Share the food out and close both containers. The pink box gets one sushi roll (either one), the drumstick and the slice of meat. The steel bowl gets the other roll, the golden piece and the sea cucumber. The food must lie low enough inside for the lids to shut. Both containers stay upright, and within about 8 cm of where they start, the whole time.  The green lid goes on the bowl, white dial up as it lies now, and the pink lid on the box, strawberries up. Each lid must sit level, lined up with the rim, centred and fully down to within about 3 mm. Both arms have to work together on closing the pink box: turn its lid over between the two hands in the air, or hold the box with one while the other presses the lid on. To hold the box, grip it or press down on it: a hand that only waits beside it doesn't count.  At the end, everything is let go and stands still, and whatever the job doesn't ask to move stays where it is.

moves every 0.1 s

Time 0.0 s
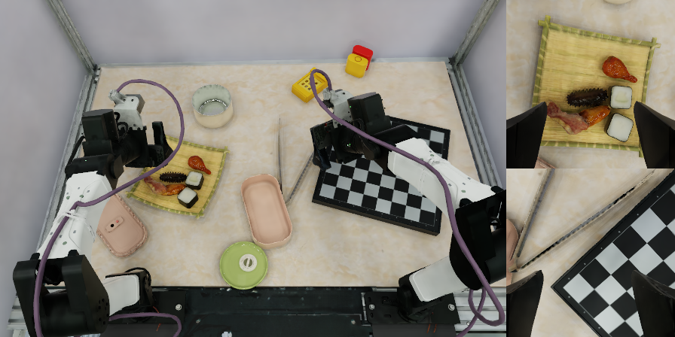C561 R540708376462575555588511546087 L434699375526563573596482481086

L498504498496495500460
L497507497492489499460
L493514494485479498470
L491518492479470497500
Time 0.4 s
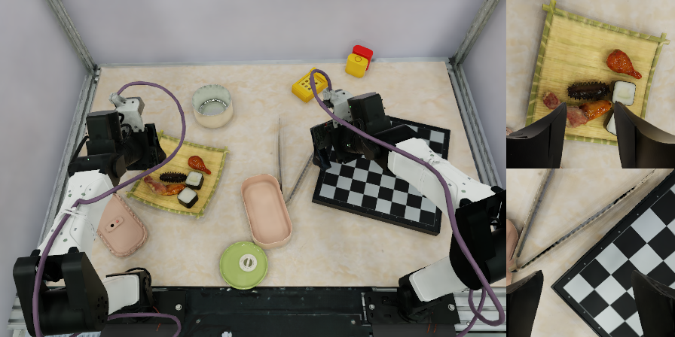C561 R540708376462575555588511546087 L433703373520570569598480492046

L488518491476464497500
L486517491475460497500
L484517489475458498500
L484519486474457498500
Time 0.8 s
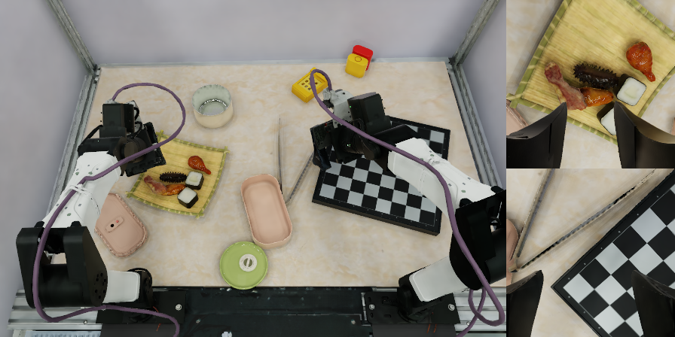C561 R540708376462575555588511546087 L431709371504584555595480524046

L484519485473457498500
L485519483473457498500
L487520483475460499500
L488521483477463500500
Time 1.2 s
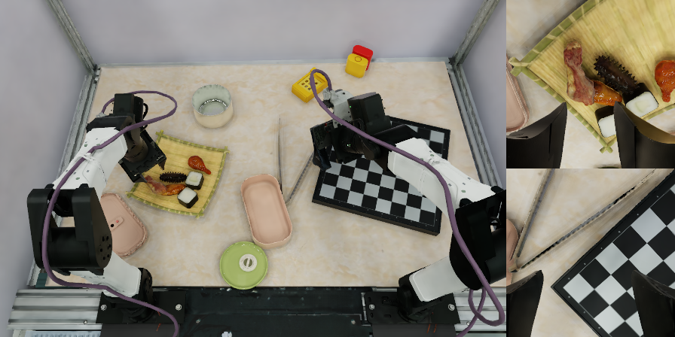C561 R540708376462575555588511546087 L428718368489596526576491564046

L491519485484473501500
L492516490491482501500
L493507494496490502500
L494503496498494502500
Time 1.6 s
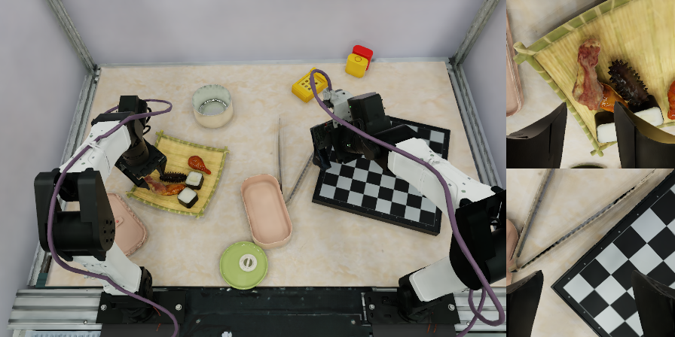C561 R540708376462575555588511546087 L427722366487598514565498576046

L494503495498495502500
L494503495498496502500
L494503495498497502500
L494502495498497502500
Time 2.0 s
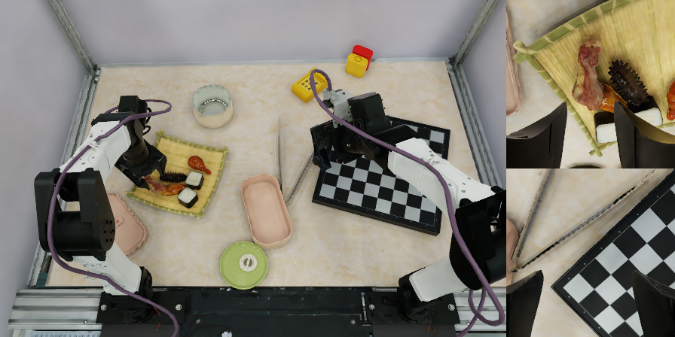C561 R540708376462575555588511546087 L427722366487598514564498577046

L494502496498497502500
L494502496498497502500
L494502496498497502500
L494502496498497502500
L494502496498497502500
L494502496498498502500
L496502496498498502500
L498502496
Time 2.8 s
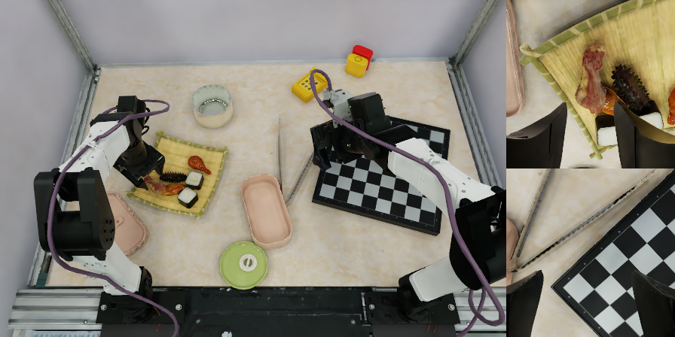C561 R540708376462575555588511546087 L426722366485598514562499578046

L499501496
L500501496
L500501496
L500501496
L500501496
L500501496
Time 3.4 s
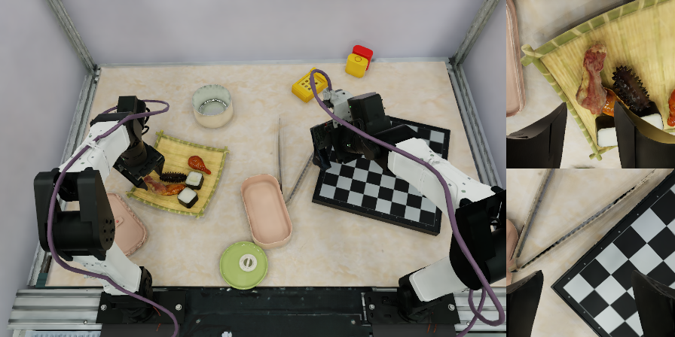C561 R540708376462575555588511546087 L426722365484598514562499579046

L500501496
L501501497
L501501498
L501501498
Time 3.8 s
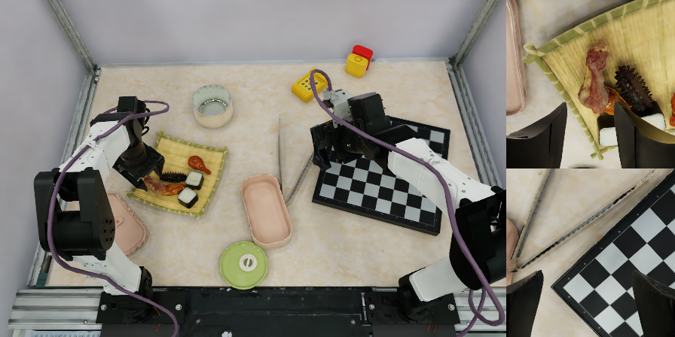C561 R540708376462575555588511546087 L426722365484598513562500579046

hold
L501504499
L501506499499499500500
L502507499
L502508501500498500500
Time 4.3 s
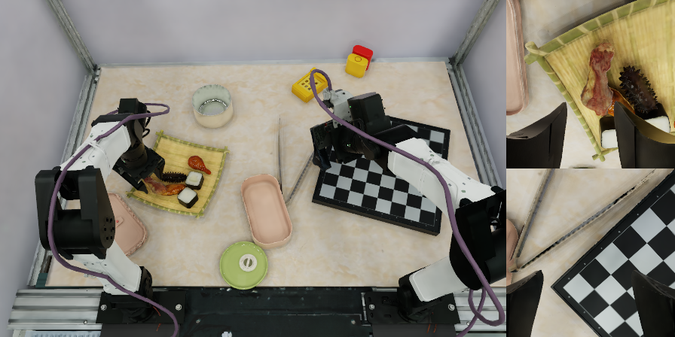C561 R540708376462575555588511546087 L426724364484598510561502579046

L502508502
L502507504
L502508506503499500500
L502508507504499500500
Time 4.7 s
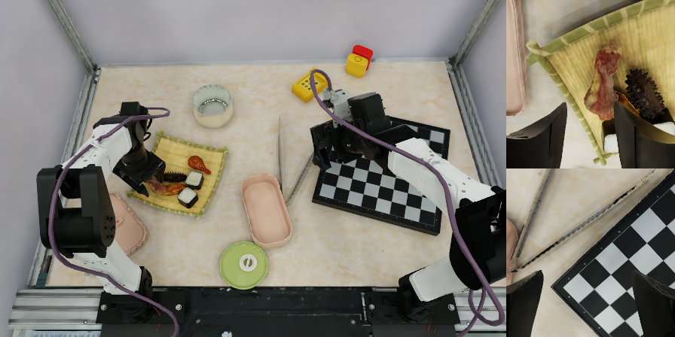C561 R540708376462575555588511546087 L426726362484598508560503580046

L502507508504499500500
L502508508503500500500
L501508509504500500500
L501507508503501500500
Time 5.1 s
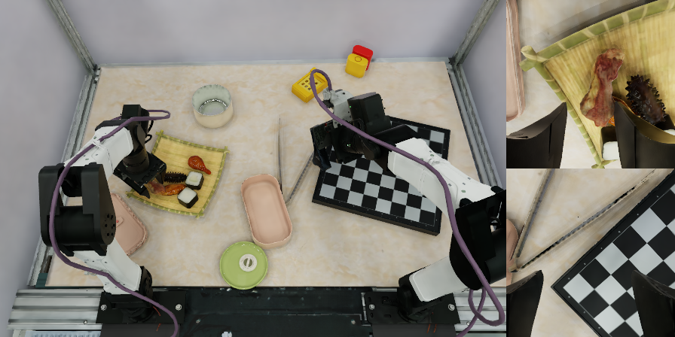C561 R540708376462575555588511546087 L426729362484598508559503581046

L501507507503501500500
L502507508504501500500
L502507507504501500500
L502508507503501500500
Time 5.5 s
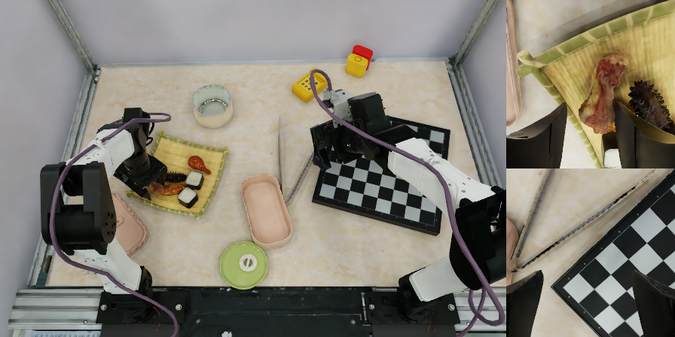C561 R540708376462575555588511546087 L426731362484598508559503581046

L502508508503501500500
L502507508503501500500
L502505507503501500460
L501502507503501500460
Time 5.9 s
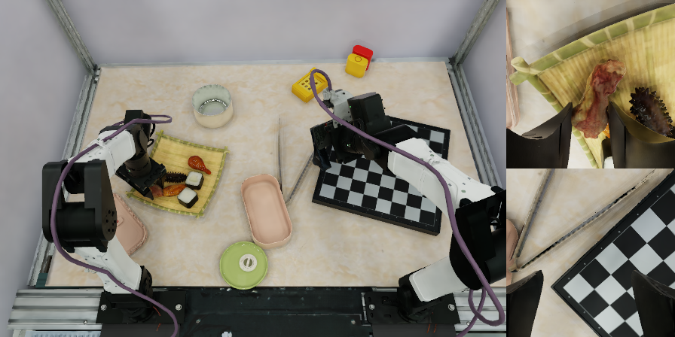C561 R540708376462575555588511546087 L426733362484598508559503581034

L501500507504501500466
L502500507503501500467
L502500506503501500467
L502500506503501500490
L502500506503501500490
L502500506503501500490
L502500506503501500490
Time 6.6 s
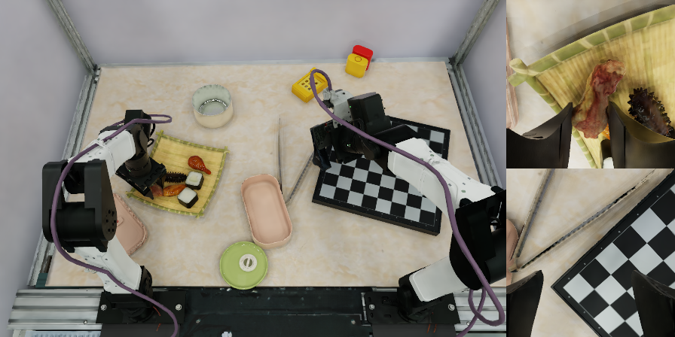C561 R540708376462575555588511546087 L426733363484598509559502581034

L501500505
L501500504
L501499503
hold
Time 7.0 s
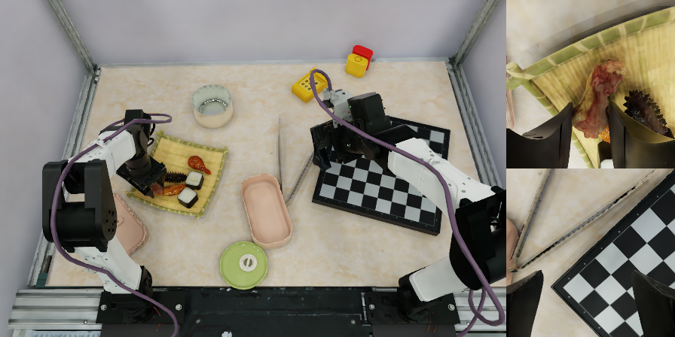C561 R540708376462575555588511546087 L426733364484598511559501581034

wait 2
L503490500
L506480499
L511463498
L516445497
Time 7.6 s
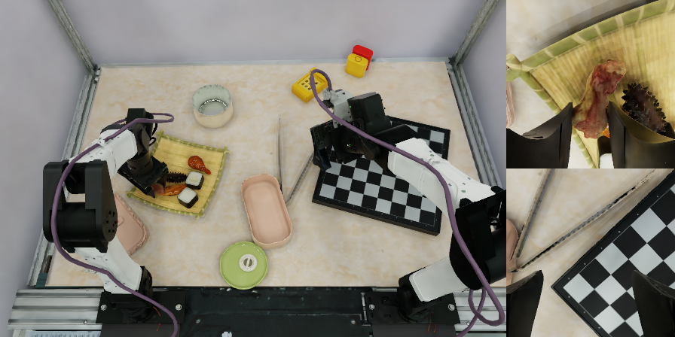C561 R540708376462575555588511546087 L428731364484598510560502580034

L530443494502498500490
L543449487502497500490
L560469476499495500490
L569483470497493500490
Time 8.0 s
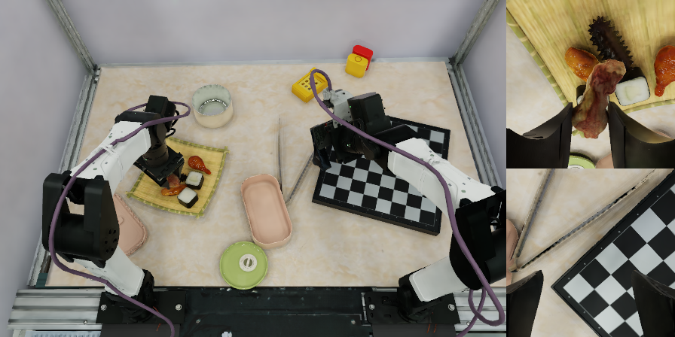C561 R540708376462575555588511546087 L443719362484598514562499579033

L574489471498490501490
L574489474500488501490
L574490477501487501490
L572493478500486502490
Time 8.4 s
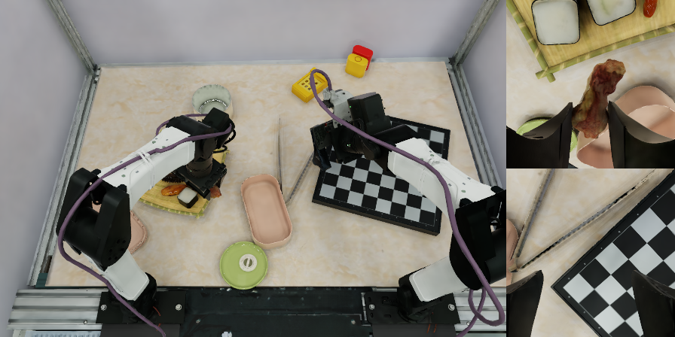C561 R540708376462575555588511546087 L469717353484598514561499580033

L571494477500486502490
L571494477500485503490
L562499479500486503490
L553504481499487503490
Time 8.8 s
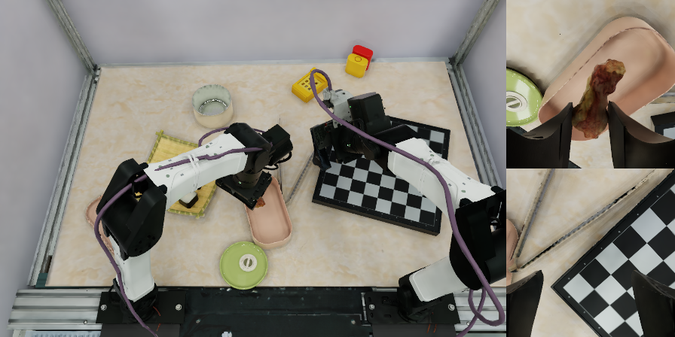C561 R540708376462575555588511546087 L494718347483598514556498583033

L527516487499489503490
L509525492498491503490
L498532497499493503490
L497538499499496502490
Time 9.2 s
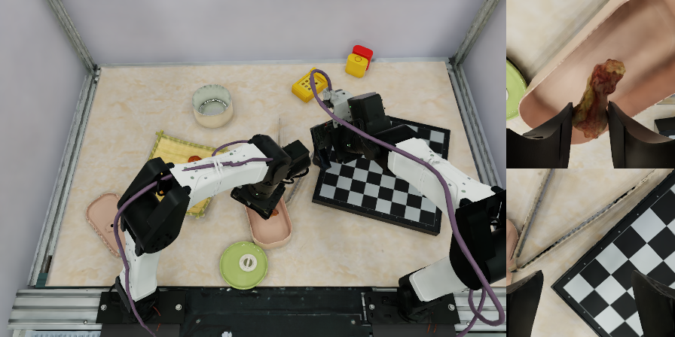C561 R540708376462575555588511546087 L499726344480597512550500587033

L499536500
L499530502
L501516503
L501507503
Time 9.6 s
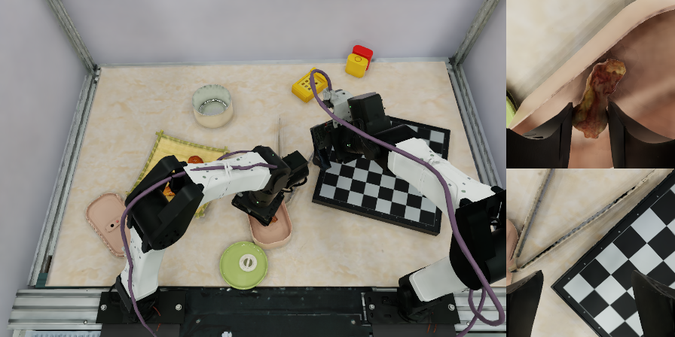C561 R540708376462575555588511546087 L499734344480597511549500587033

L500502501500499500514
L498501500499499501511
L496501498499499502511
L496501498
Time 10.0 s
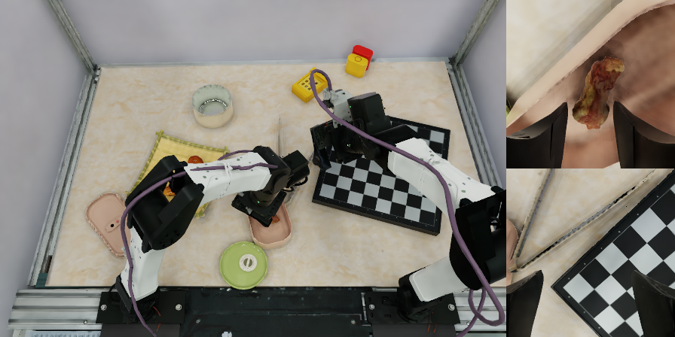C561 R540708376462575555588511546087 L500735344481597512549499587044

L496501498
L495501499
L495501499
L495501499
L495501498
L495501498
L496501498
L495501498
L495501498
L495501498
L496501498
L496501498
L496501498
L496500498
L496500498
L496500498
L496500498
L496500498
L496500498
L496500498
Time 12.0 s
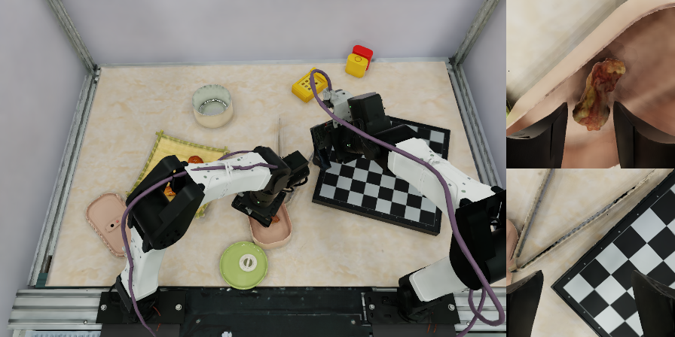C561 R540708376462575555588511546087 L499735344480597512548499588044

L497500498
L498499499
hold
hold
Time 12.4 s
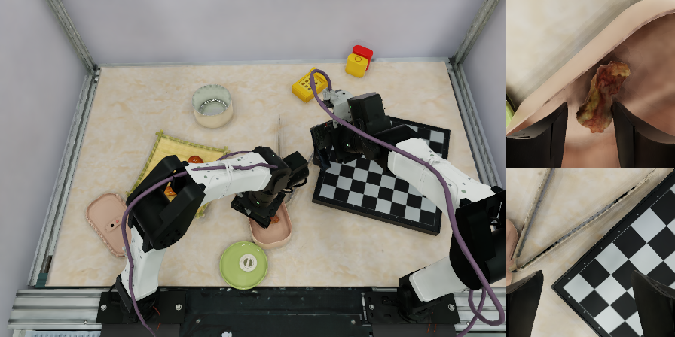C561 R540708376462575555588511546087 L499735344479597511548501588044

hold
hold
L501488501
L501476501
L499457503
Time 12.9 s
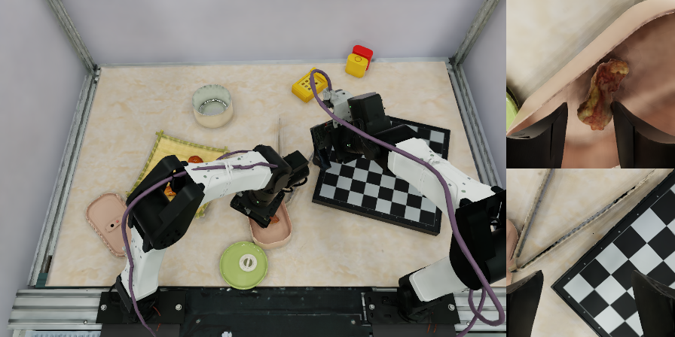C561 R540708376462575555588511546087 L498733344477597510548502587044

L498441505
L479447519501502498509
L459457532501505498509
L439473544501508499507
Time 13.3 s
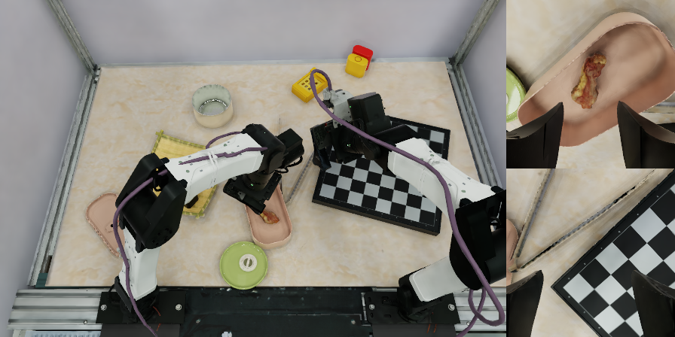C561 R540708376462575555588511546087 L496722348479597511548501588052

L432485549501511500500
L434492548501515501500
L440494551502517499500
L443493555504518498500
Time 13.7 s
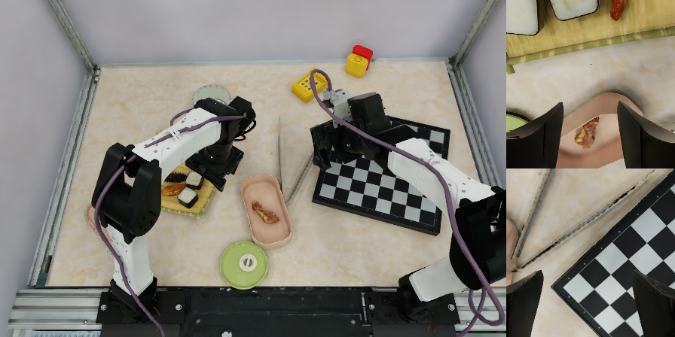C561 R540708376462575555588511546087 L471720365477597508551505586053

L443492558505518497500
L449495558505518497500
L455499558505517497500
L475508542505515498500
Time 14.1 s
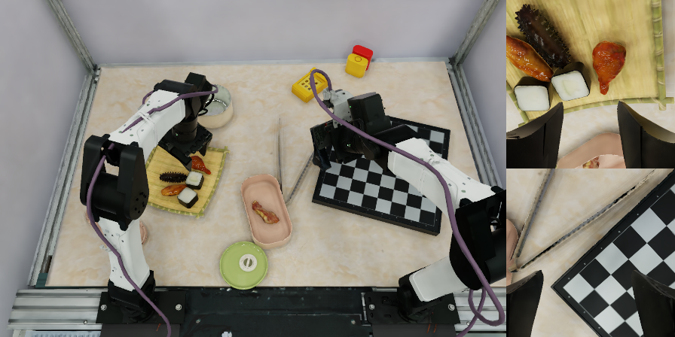C561 R540708376462575555588511546087 L453719378478597509558505582053

L492513526504512497500
L504508515505509497500
L509504511505507496500
L508503508504505496500
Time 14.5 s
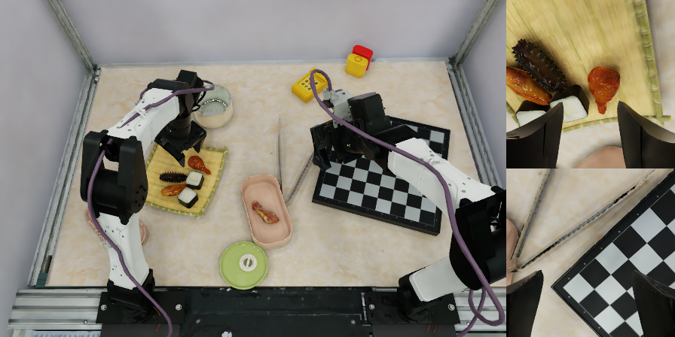C561 R540708376462575555588511546087 L449722382478597511563505578053

L508502508504504496500
L508501507504504496500
L508501507503503496500
L508501507503503496500
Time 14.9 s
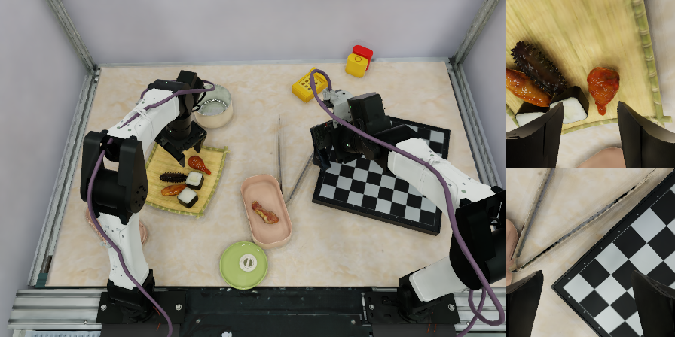C561 R540708376462575555588511546087 L449722383479597512564505577053

L508500507503503496500
L508500507503503496500
L508500507504503496500
L508500507504503496500
L508500507504503496500
L508500507503503496500
L508500507503503497500
L507499506503502497500
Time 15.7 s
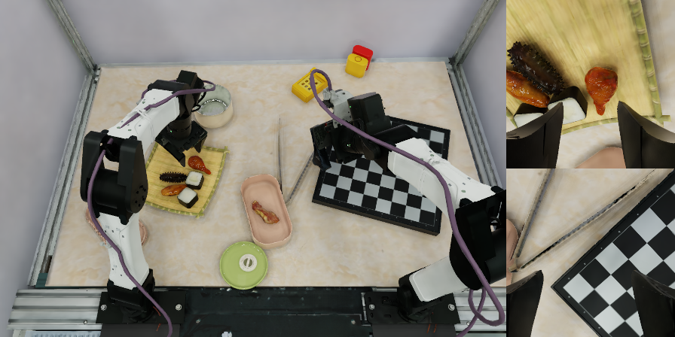C561 R540708376462575555588511546087 L449723383479597512564504576053

L506499505503502497500
L506499505503502497500
L506499505503502497500
L506499505503502498500
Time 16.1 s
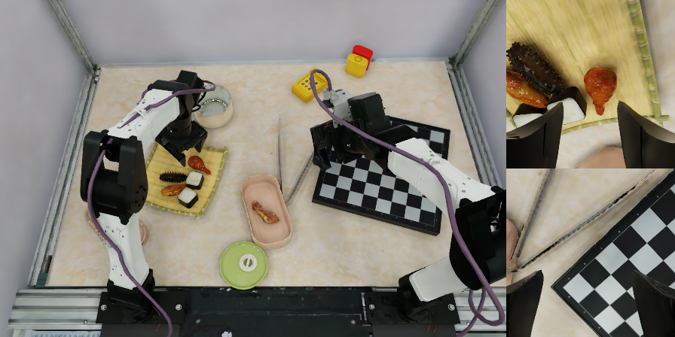C561 R540708376462575555588511546087 L449723383480597513565503576053

L506499505503502498500
L505499504502501498500
L505498503502501498500
L504498503
L504498503
L504498503
L506501503
L508503504502499498500
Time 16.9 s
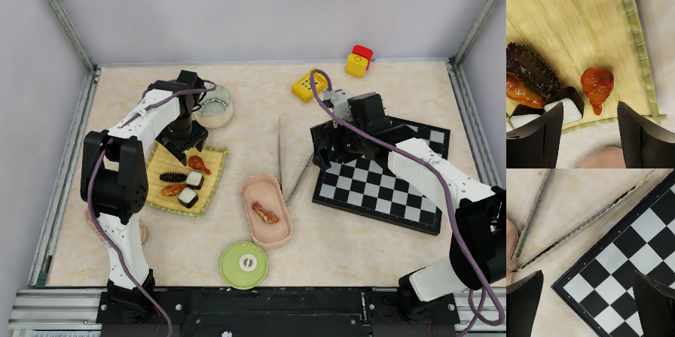C561 R540708376462575555588511546087 L450723384481597514565502576053

L509504503
L508506503501498499500
L507509502501497499500
L506509502500497499500
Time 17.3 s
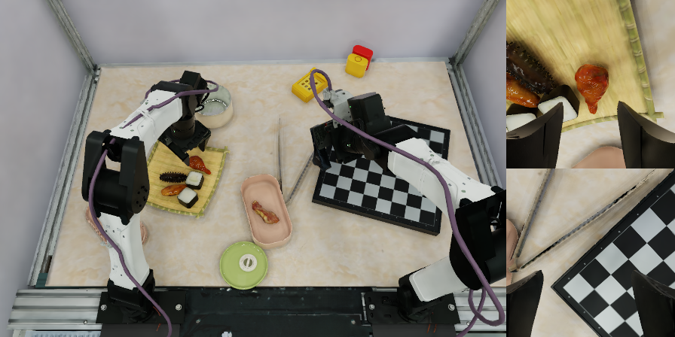C561 R540708376462575555588511546087 L452724384481597514565501576053

L504512502500497499500
L504512503
L503512503
L503512502
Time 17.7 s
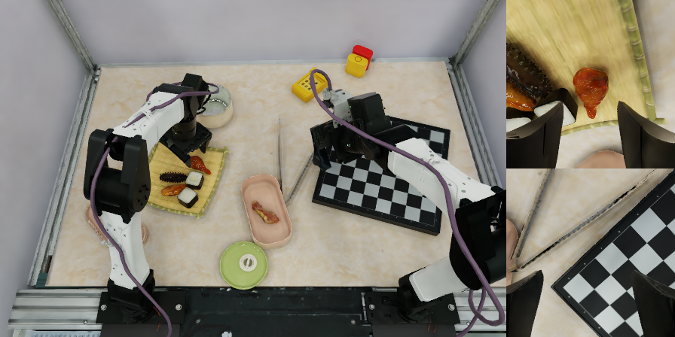C561 R540708376462575555588511546087 L452726384481597514564502577053

L503512502
L503512502
L503512503
L503513503
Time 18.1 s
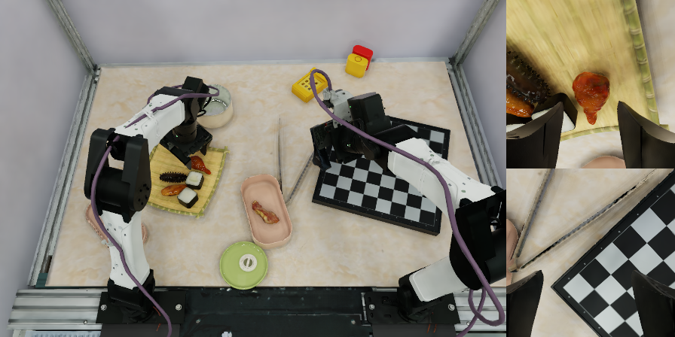C561 R540708376462575555588511546087 L452728384481597514564502577053

L503512502
L503512502
L503512502
L503512503
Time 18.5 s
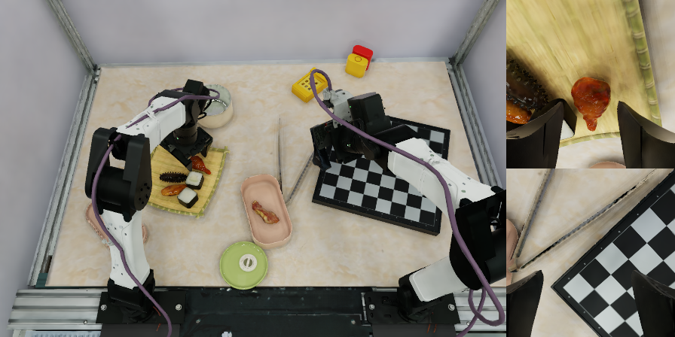C561 R540708376462575555588511546087 L452731384481597514564502577053

L503513503
L503513502
L503512502
L503512501
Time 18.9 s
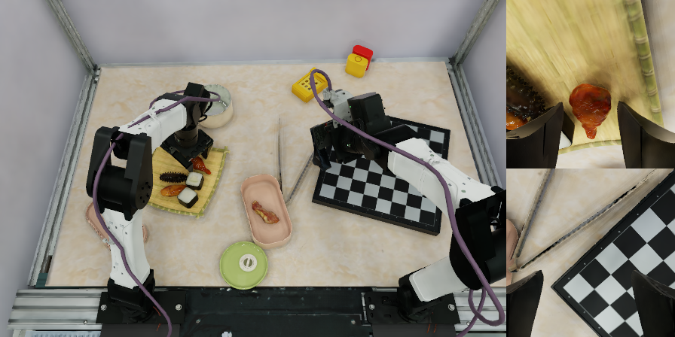C561 R540708376462575555588511546087 L452733384481597514564501577053

L503512502
L503512502
L503515501
L500500500500500500500
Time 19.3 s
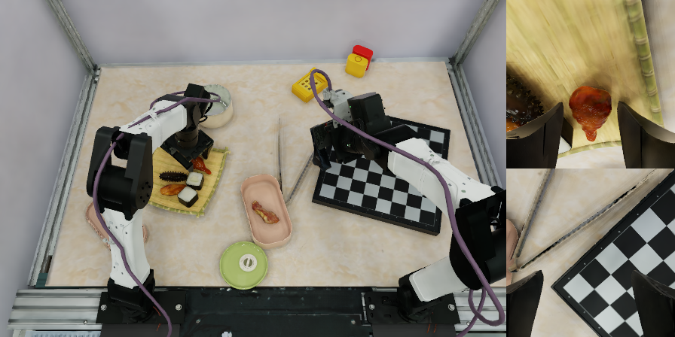C561 R540708376462575555588511546087 L452734384481597514564501577053

L500500500
hold
hold
L500499500500500500460
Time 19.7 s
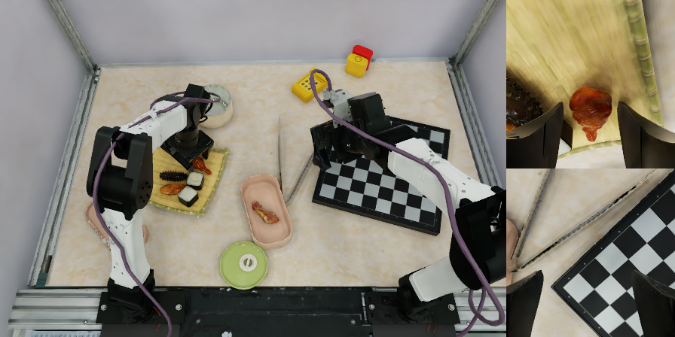C561 R540708376462575555588511546087 L452734384482597515564501577048

L500499500500500500460
L500499499500500500460
L499500499499500501466
L499500498499500501466
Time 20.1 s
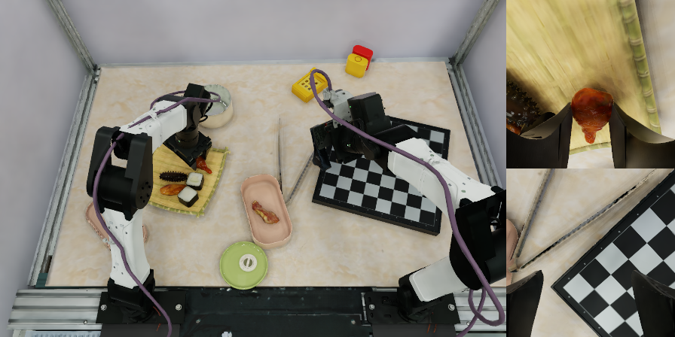C561 R540708376462575555588511546087 L452734385482597516564499577034

L499500498499500501466
hold
hold
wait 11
L501491498
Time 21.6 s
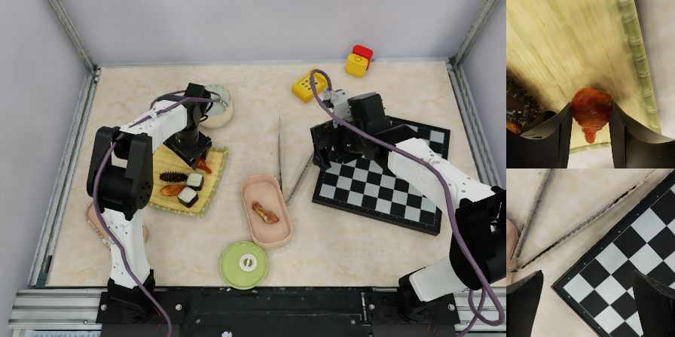C561 R540708376462575555588511546087 L452734385482597516564500577034

L502481497
L506463496
L509446499
L524443496505506498490
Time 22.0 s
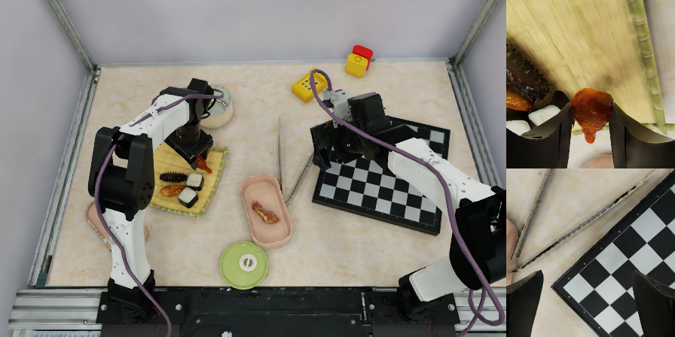C561 R540708376462575555588511546087 L454728383480597511565505576034

L536448487506512498490
L554462473505521498490
L567473469505528498490
L574481468506532498490
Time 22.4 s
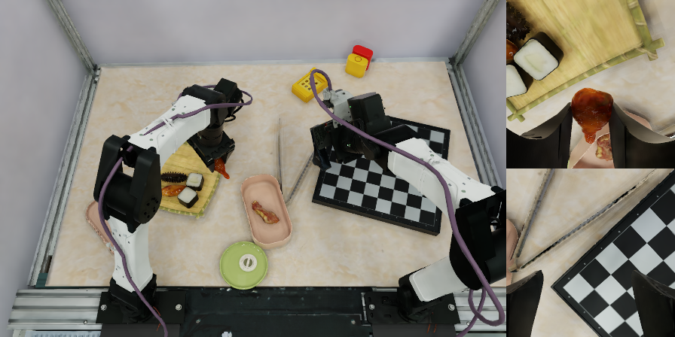C561 R540708376462575555588511546087 L471720373483597515580505559034

L575485469506533497490
L567490473507531497490
L561494479507529496490
L542506493507519495490
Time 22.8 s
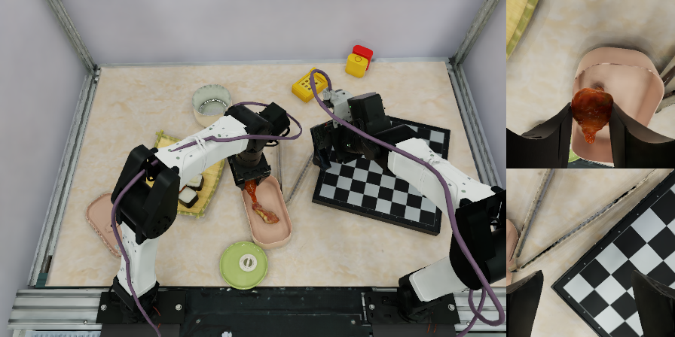C561 R540708376462575555588511546087 L491720359488597520595506529034

L527519504507510495490
L515532513506503495490
L507543514505500496490
L508538514505500496490
